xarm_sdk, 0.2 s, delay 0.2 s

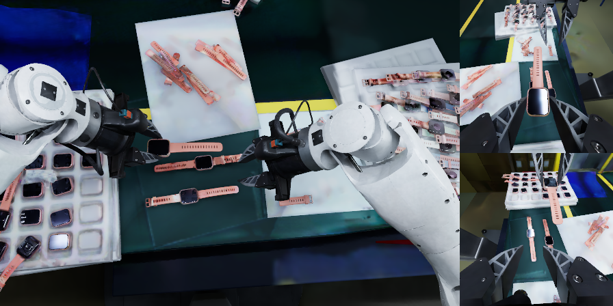R 308 -79 184, -1 63 -77, 100 0 -2, 35. L 354 97 208, -1 -57 -82, -100 2 1, 36. Camera 143 4 851, 29 -7 -95, -5 -100 6
right.set_servo_cartesian([308.2, -79.2, 184.5, -178.5, -39.3, 88.9])
right.set_gripper_position(373)
left.set_servo_cartesian([353.9, 96.8, 208.2, 179.6, -34.8, -90.7])
left.set_gripper_position(386)

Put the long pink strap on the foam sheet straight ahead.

right.set_servo_cartesian([322.9, -45.5, 231.0, -180.1, -39.4, 89.9])
right.set_gripper_position(388)
left.set_servo_cartesian([354.1, 97.0, 208.3, 179.6, -34.8, -90.6])
left.set_gripper_position(0)
